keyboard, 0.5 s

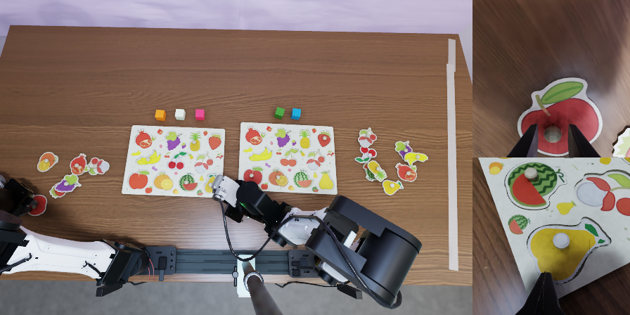R -37 776 125, -70 61 37, 46 -2 89, 0. L -569 773 90, -1 100 0, 57 0 82, 23. Camera 795, 1 96 29, 100 -1 0

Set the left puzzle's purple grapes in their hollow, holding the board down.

L> a1 r6
